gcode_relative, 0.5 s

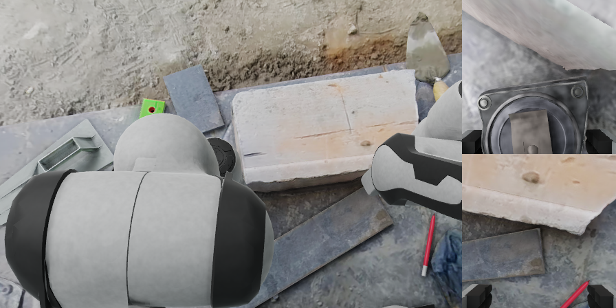R 281 -257 135, -17 11 -98, 16 -98 -14, 78. L 334 83 28, 1 0 -100, -84 -54 0, 77. Camera 105 96 1059, 29 -5 -96, -17 -99 0

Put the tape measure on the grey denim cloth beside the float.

T2 G91 G1 X0.5 Y-1.9 Z-0.7 A0.2 B0.2 C0.3 S71.2
